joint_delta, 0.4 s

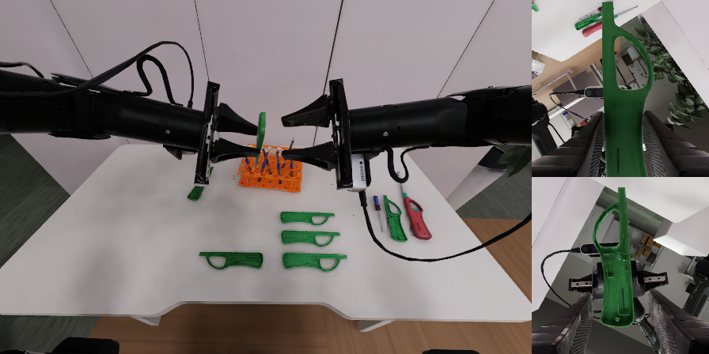R joints 14 84 -52 88 63 34, 275 -31 314, 14 96 -24, -87 1 -49, 49. L joints -17 86 -53 -85 56 -33, 289 29 297, 18 -93 -33, 86 -1 51, 31. Camera 22 2 479, 71 1 -70, 2 -100 1

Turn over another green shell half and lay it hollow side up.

R546513466508461525501 L500500500500500500490
